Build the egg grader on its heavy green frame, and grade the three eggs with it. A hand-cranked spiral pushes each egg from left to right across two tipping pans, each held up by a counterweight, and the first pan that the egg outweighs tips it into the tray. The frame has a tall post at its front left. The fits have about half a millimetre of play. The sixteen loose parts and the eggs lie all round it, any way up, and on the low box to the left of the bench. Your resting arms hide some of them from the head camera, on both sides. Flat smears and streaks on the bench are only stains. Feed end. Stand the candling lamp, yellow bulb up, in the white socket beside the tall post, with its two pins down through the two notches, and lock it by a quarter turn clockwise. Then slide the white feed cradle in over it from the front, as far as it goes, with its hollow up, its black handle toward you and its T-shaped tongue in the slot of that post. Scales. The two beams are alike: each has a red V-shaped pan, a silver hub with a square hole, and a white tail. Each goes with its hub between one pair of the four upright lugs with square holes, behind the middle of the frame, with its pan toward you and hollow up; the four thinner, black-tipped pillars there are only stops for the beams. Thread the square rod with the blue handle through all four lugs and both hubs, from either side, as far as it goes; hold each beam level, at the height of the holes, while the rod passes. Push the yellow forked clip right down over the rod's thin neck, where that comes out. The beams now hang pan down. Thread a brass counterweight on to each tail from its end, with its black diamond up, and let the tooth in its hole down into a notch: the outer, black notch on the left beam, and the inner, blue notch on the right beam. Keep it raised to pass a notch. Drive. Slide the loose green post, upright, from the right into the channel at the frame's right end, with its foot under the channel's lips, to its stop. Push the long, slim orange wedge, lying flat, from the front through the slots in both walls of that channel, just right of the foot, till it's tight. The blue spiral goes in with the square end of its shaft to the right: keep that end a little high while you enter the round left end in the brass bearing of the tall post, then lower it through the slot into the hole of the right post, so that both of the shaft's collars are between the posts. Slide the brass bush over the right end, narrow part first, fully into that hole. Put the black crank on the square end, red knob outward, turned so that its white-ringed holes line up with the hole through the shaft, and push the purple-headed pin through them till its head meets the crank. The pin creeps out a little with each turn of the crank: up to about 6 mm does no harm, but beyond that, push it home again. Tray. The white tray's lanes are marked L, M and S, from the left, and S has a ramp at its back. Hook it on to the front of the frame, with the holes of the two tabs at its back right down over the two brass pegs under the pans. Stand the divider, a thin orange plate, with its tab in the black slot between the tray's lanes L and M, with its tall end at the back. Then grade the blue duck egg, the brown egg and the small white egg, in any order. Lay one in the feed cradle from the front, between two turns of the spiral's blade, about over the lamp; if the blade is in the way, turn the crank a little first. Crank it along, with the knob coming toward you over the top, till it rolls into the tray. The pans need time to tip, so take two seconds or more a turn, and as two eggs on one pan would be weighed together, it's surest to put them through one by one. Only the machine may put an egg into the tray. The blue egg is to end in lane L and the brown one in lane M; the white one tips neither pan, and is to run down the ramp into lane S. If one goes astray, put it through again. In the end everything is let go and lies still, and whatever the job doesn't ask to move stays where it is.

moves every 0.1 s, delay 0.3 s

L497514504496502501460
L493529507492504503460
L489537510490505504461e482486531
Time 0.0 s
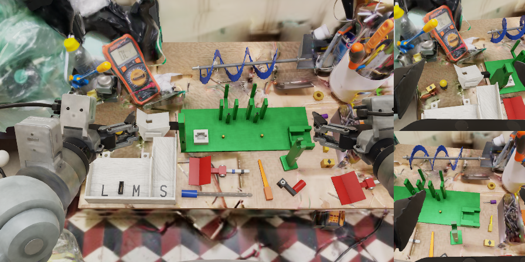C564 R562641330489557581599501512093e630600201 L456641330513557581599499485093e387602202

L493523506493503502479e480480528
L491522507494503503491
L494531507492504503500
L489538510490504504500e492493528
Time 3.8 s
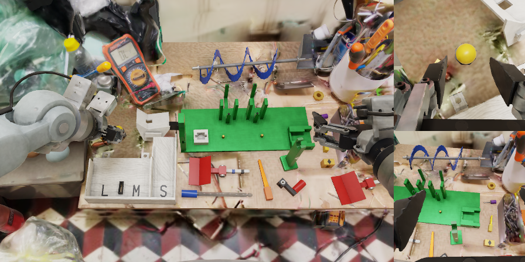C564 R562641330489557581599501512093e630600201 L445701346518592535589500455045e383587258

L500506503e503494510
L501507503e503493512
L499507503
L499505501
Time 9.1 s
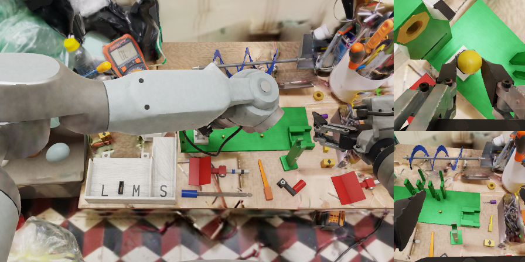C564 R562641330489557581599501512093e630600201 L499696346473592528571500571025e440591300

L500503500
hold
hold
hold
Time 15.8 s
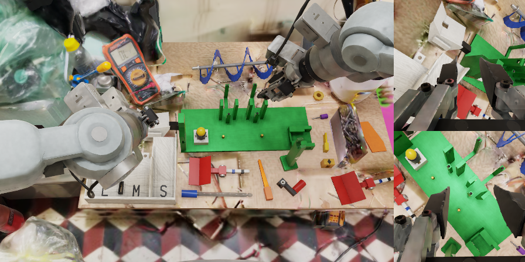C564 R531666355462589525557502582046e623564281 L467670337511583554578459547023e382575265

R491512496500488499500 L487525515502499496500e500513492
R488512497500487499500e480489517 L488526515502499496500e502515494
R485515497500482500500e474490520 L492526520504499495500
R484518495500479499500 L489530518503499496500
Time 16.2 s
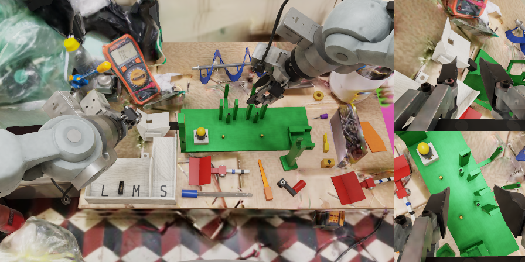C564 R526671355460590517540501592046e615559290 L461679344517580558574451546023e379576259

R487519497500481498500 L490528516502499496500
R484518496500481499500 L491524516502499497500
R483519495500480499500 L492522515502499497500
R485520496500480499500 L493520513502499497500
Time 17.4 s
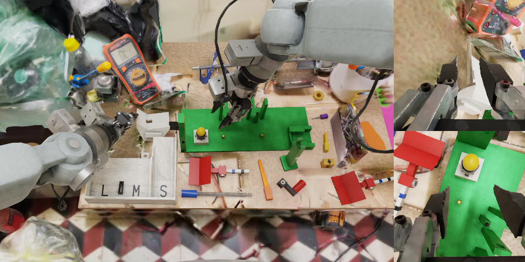C564 R508689348461590484465501594046e583566305 L456700357526571566566437541023e385589259

R496506500501495499500
R496506499500495500500e494511499
R495506497500494500500e493513498
R494505498500495500500
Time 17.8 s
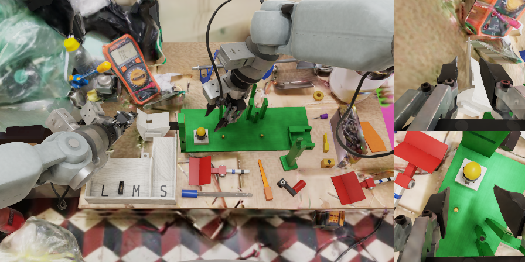C564 R504691348463591480455501589046e578570306 L456700358526570566566437541023e385590259

R494503499500495500500
R497502500
hold
hold
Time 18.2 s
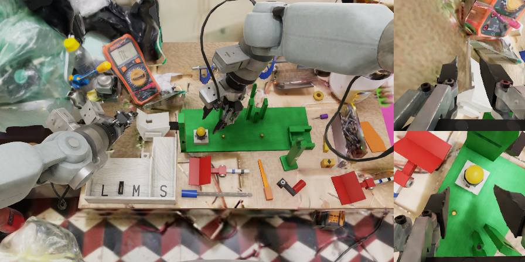C564 R502693347464591477448501586046e575573305 L456700358526570566566437541023e385590259

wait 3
R497508499500501501500
R494515499500502501500
R494513498
R494509499
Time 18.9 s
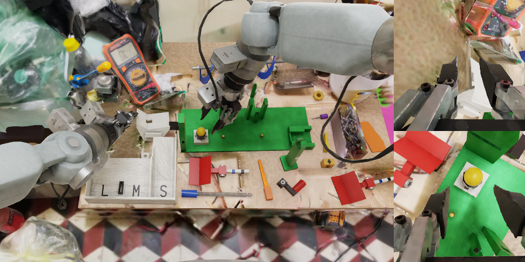C564 R502694347464591477448501585046e574574305 L456700358526570566566437541023e385590259

R495508501500502500500
R495509500e499513496
R496506500e501512496
R495504499
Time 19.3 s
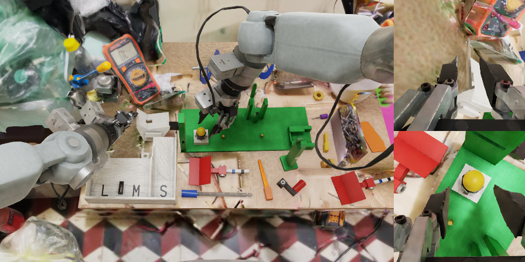C564 R500699346464590478449501586046e572578305 L456700358526570566566437541023e385590259

R497505500
R497507499
R496506499
R497504500501500500460
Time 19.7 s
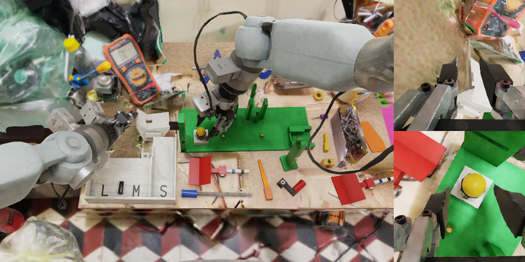C564 R500702346464590478450502587046e571581303 L456700358526570566566437541023e385590259

R498501501501500500460
R499500500500500500464e503505498
R499500500500500500475e503505498
R499499500500501501475
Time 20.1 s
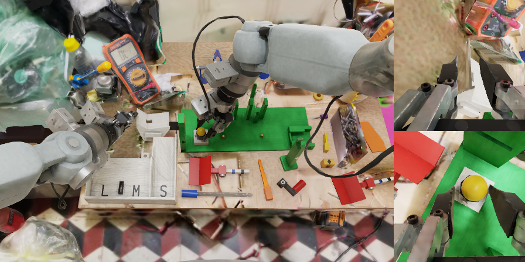C564 R498703346464591478450501587025e570583303 L456700358526570566566437541023e385590259

R499500500500501501475
hold
hold
hold
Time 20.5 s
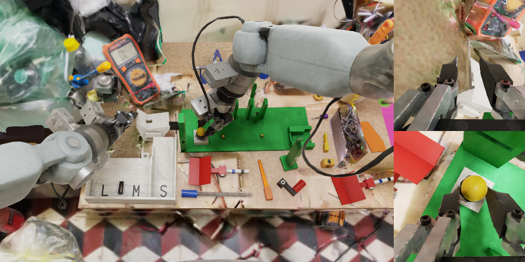C564 R499704346463591478450500587025e572584302 L456700358526570566566437541023e385590259

R500500500500509499490
R500500500500517499490
R500500499500519499490
R500500500500519499490
R500500500500520500490
R500500500501520500490e526510488
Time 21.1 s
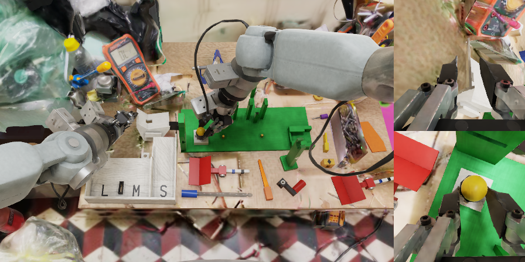C564 R498703346461591485468501595025e577584301 L456700358526570566566437541023e385590259

R500500499501520500490e524513487
R500500499501520500490
R500500500500520500490
R500500500500520500490
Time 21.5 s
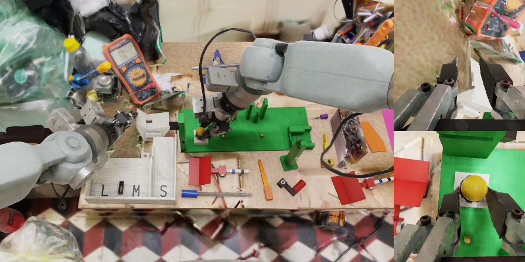C564 R498703346459591497497501600025e586586298 L456700358526570566566437541023e385590259

R500500500501520500490
R500500500501519500490
R500500499500519500490e508511490
R500500500500520501490e506509491
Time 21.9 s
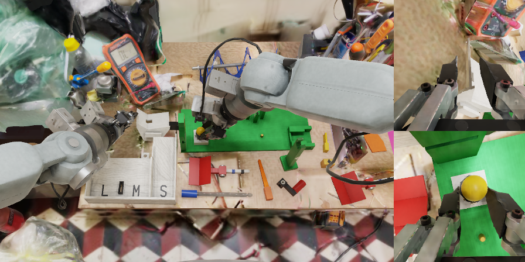C564 R498703346460591510526501596026e593591293 L456700358526570566566437541023e385590259

R500501500501520500490
R500501500501520500490
R500500499501520500490e499512491
R500500499500519500490e497510493
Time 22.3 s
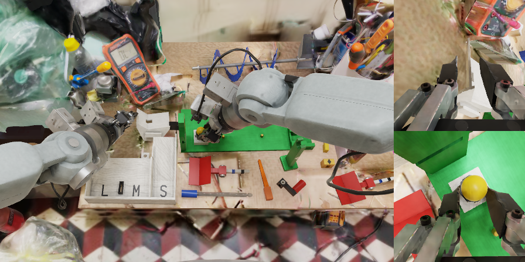C564 R498703346464591521553502585026e595597288 L456700358526570566566437541023e385590259

R500500499500510499490
hold
hold
hold
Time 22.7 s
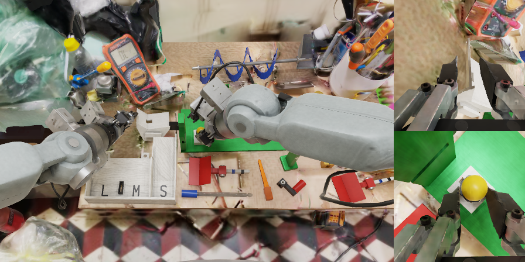C564 R498703346470591529571501570025e595601285 L456700358526570566566437541023e385590259

hold
R500500500500500500514
R500501500500500500510
R500500500500500500508
hold
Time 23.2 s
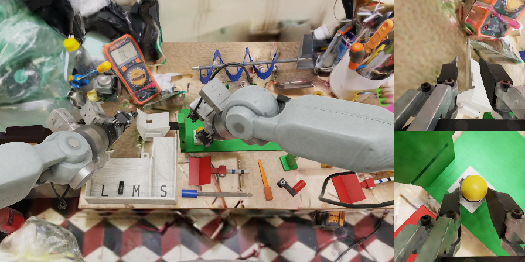C564 R498703346471591529572501569026e595602284 L456700358526570566566437541023e385590259

hold
hold
hold
hold
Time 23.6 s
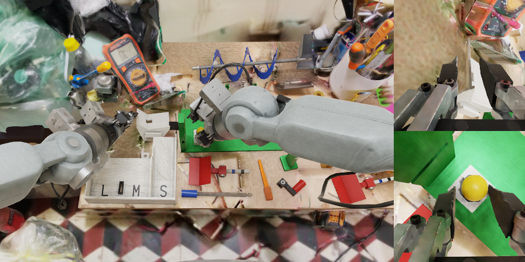C564 R498704346471591529572501569034e595602284 L456700358526570566566437541023e386590260

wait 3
L503505506
L505510510
L504508509
L500507508
L501507507
L502506507
L500505505
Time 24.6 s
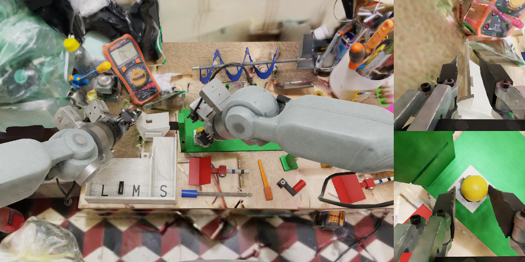C564 R498704346471591529572501569034e595602284 L457704361526570566566437541023e388592262

L500504505
L501505505
L502505505
L501505505
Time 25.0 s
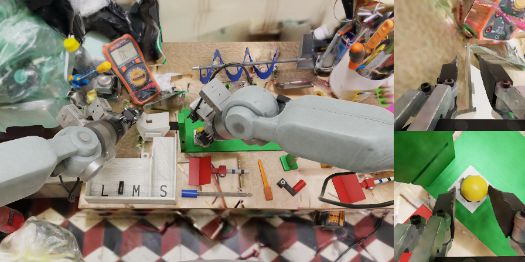C564 R498704346471591529572501569034e595602284 L458706363526570566566437541023e390594264

L500503503501500500477
L499501501501500500477
L498501500500500500485
hold
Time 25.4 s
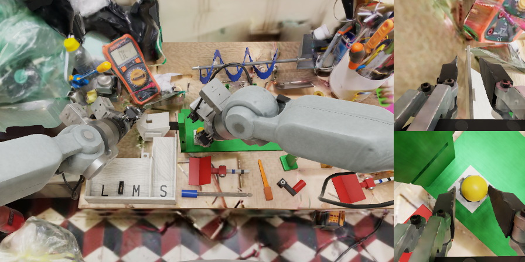C564 R498704346471591529572501569034e595602284 L459707365527570566566437540016e392595265

hold
hold
hold
R505487496 L498486499
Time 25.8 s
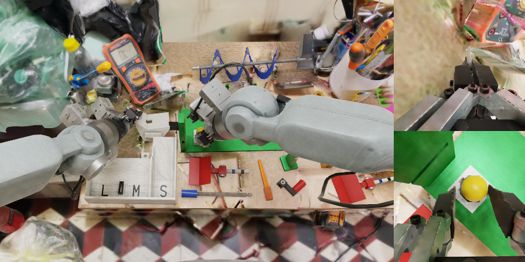C564 R498704346471591529572501569034e596601284 L459708365527570566566437540002e390594264

R509473491 L496472498
R511460492500500503500 L490457495
R510454493500499506500 L485451491
R513448495499500508500e536466497 L482447486
R513443495499500509500e537462495 L487445484
R514441497500500509500 L506446484501505498498e481477474
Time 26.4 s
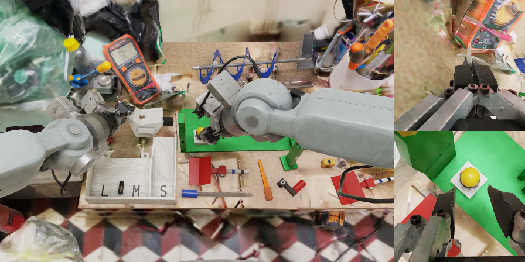C564 R502690343468590529572504569034e605594284 L452694363526570566566437541002e384587259

R514443494499500509500 L522449486502509498498e487483479
R511451496499500508500 L534465494503512497498
R509458498500500506500e521468492 L536480502504514497498
R508468497500500505500e516468496 L530488506504512497498
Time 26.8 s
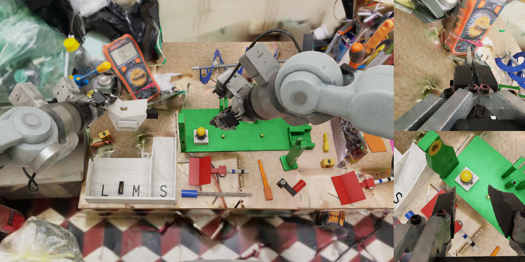C564 R508668341456586527572515568034e618581280 L451674357530569565568436536002e376577252

R509468498500500505500 L524490507503511498498
R510468496499501505500 L524491507502511498498
R510464497499501505500 L526490508503511498498
R506473498500500504500e510475493 L517493506503508499498
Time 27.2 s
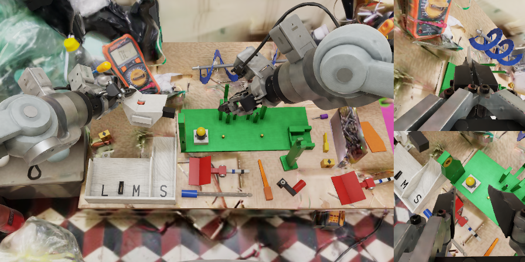C564 R511653340449582526570522568034e626570276 L464667357545565562570432521002e376576252

R503488500e504475501 L521491506503509499498
R502500499 L528489507503513498498
R501502499 L528489507503512497498
L524491509503511498498e510511512
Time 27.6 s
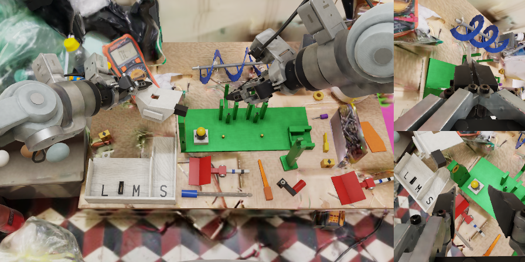C564 R514642339445579526569526567034e631564273 L473664360555562557571430508002e378578256

Re498481506 L529490508503514498498e512512515
Re497477507 L522491508503509498498
R502500501 L517492509503508499498
R501501499 L523491507503511498498
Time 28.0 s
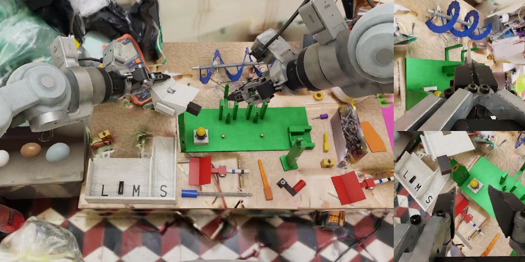C564 R514643339445579526569527567034e630560274 L487659361568557546568427491002e382580262

L518492506502507499498
Re496484505 L513496505501506500498
Re496481506 L515496503501508499498
L514495505502506499498
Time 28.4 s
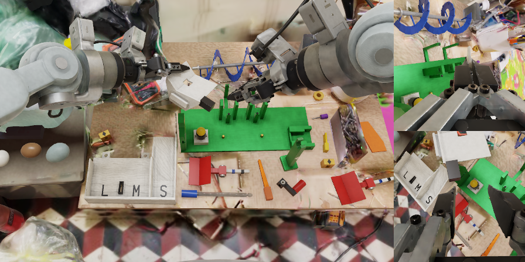C564 R514643339445579526569526567034e630555275 L495655364574553540564426480002e386582268

L509498504502504500498
L510498502501505499498
Re496486505 L511497502501505499498e507492514
Re495484506 L506498503501503500498e505490512
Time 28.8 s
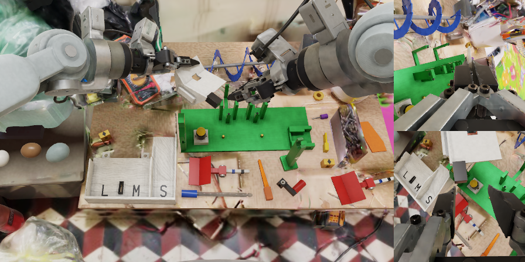C564 R514643339445580526570526567034e629550277 L499654365578552535561426473002e389583272

L505499502501503500498
L507499502
L507499502500503500498
Re496489504 L507498501501503500498e505492510
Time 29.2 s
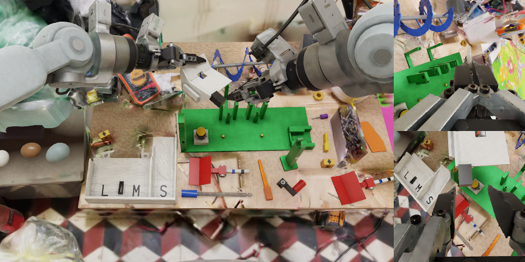C564 R514643339445579526569526567034e628547278 L503652366581550531558425469002e392581276

Re495487504 L504498502501502500498e504490510
L502500500
hold
hold
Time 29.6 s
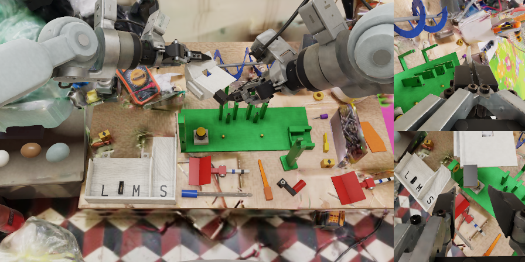C564 R514643339445579526569526567034e627545278 L506652366582550528557425466002e393580279

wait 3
R495507503
R491513505
R494512503
R496511503
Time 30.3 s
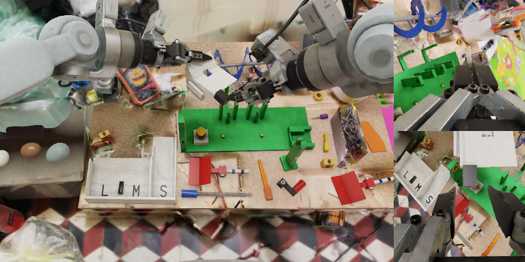C564 R513643340445579526569526567034e626544279 L506652366582550528557425466002e394579279

R496510504
R496510503e492499508
R498507503e493497506
R498506503
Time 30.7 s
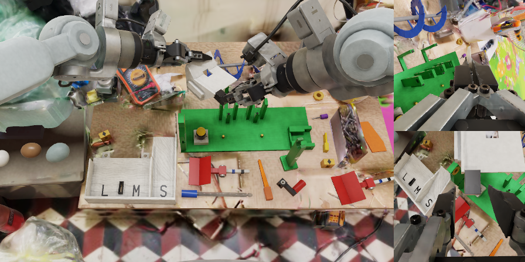C564 R510647341445579526569526567034e623545283 L506652366582550528557425466002e394579279

R497506503
R497507502
R497507502
R498505502
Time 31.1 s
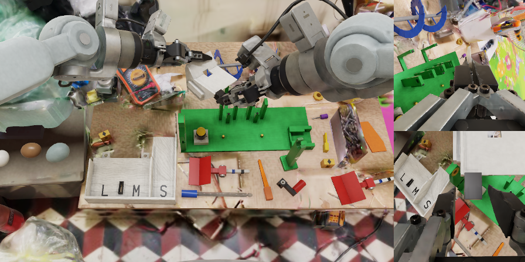C564 R509650342445579526569526567034e621545285 L506652366582550528557425466002e394579279

R500503501500499500466
R501501501500500500466
R501501501500500500476
R500501499500500500483
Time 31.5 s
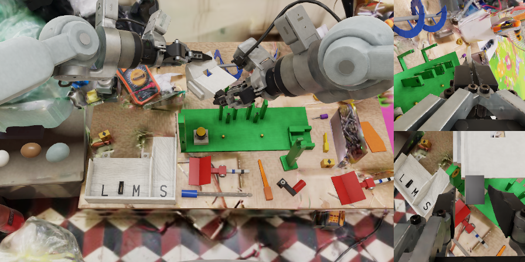C564 R507651342444579526569526568024e619546286 L506652366582550528557425466002e394579279

R500501499500500500483
R500501500500500500483
L500500500500500500514
L500500500500500500514
L500500500500500500511
L500500500500500500505
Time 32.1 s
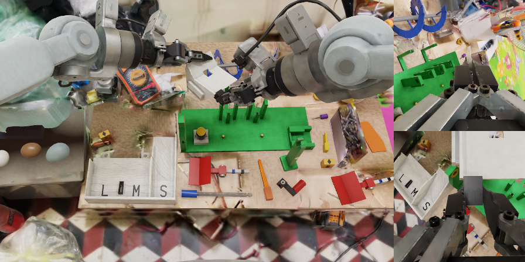C564 R508652342445579526569526568018e619546286 L506652366582550528557425466003e394579279

hold
hold
hold
hold
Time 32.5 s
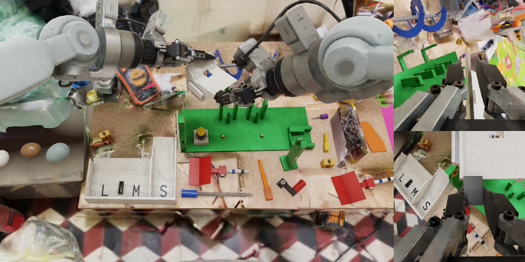C564 R508652342445579526569526568018e619547286 L506652366582550528557425466015e392578278

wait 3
L488493496
L476487492
L470492484503505502500
L475501476506509503500
L484505481504507502500
L485512479504508503500e493489495
R502499503 L482518473506511505500e493488494
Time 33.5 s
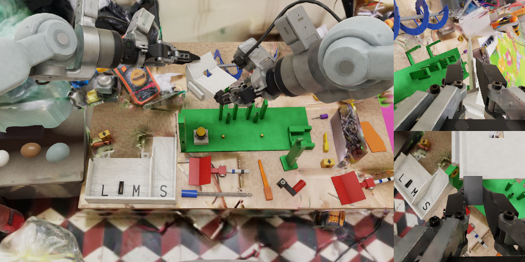C564 R508652342445579525569526568018e619547286 L496649361583550526556428459015e388574274

R501498504 L481522471505510505500
R501497505 L482521470505510505500
R500498501 L482517472507511504500
L484514477506509503500
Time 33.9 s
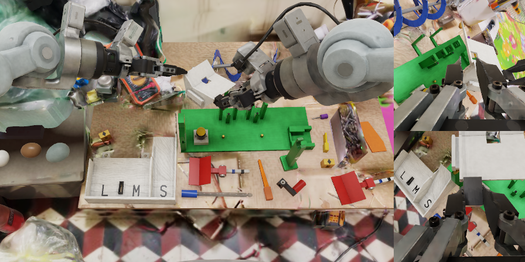C564 R508652342445579525569526568018e619547287 L489654353583552519554435447015e384571271

R497503489500507498490 L483514477506509504500
R493507478500514495490 L482516474508511504500
R489506473499508497490 L488511481505507503500
R486506470499508497490 L489511483504506503500
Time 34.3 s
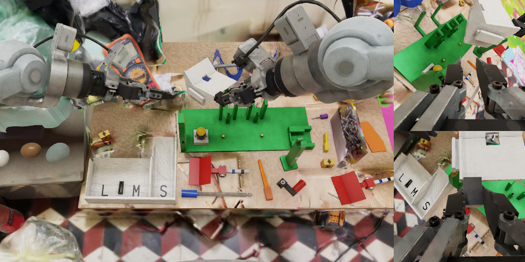C564 R509652343448580530573524564018e619547287 L482659344582555513548444433015e382570268

R490508471500515495490 L487512479505509503500
R483512459499516494490 L483514477505509503500
R483514459499515494490 L484513480505508503500
R484518463499515494490 L486512481505507503500
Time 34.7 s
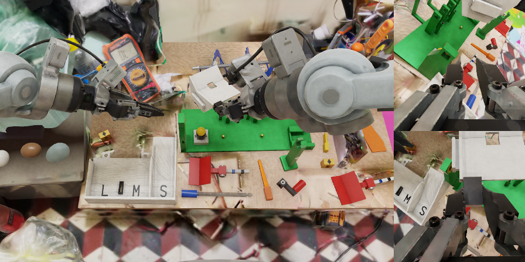C564 R506655335460583540586518548018e614551291 L477664336581558508542452423015e380569265

R487523467499516494490 L489511482504507503500
R488527469499516494490e452540517 L491509483503506503500
R489529472499517494490e449540513 L491508485503506502500
R488532478499514495490 L495505490502504501500
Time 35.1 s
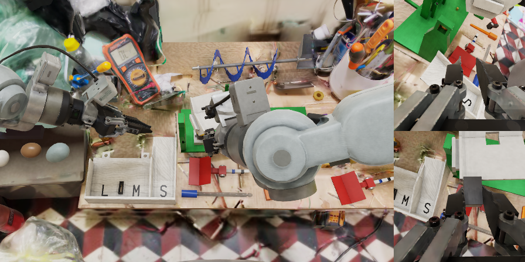C564 R502662322480585548596509525018e599562299 L471669329579561504535460415015e378568263

R488534485499511496490 L498502496
R493534495499507497490 L499501499
R493531501500503498490 L499501499
R495527505 L499501498
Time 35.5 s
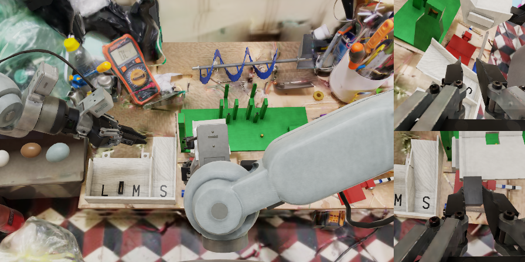C564 R498673314496587550600502504018e582575303 L469670326578562502531463412015e378567262

R495524503 L499501498
R498516503 L499501499
R498513502
R496512501
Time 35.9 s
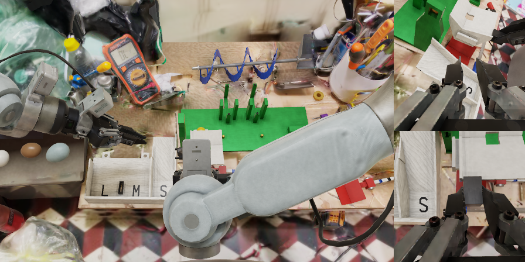C564 R495684315499587550600501501018e575582303 L468670326578562502532463412015e378567261

R497512500
R498509500e502509496
R499508500e503509496
R499508500
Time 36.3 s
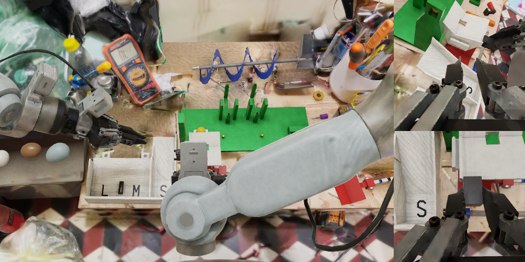C564 R494688316499587550600501500018e573585302 L468670326578562502532463412015e378567261

R498508501
R497508501
R498506499
R499503499
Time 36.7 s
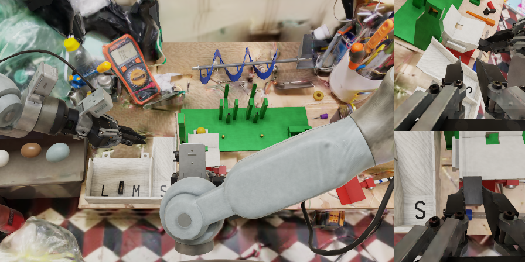C564 R494691317499587550600500500018e573588301 L468670326578562502531463412015e378567261

R499501498
R499501498
R499501498
R499501498
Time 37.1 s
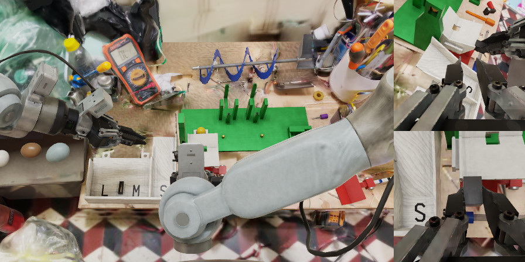C564 R493692317499587550600501500018e573588300 L468670326578562502531463412015e378567261

R499501498
R499501498
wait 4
R500500502505500501490
R499499503510500501490
R500500500511500500490
R498500500511500500490e496521490
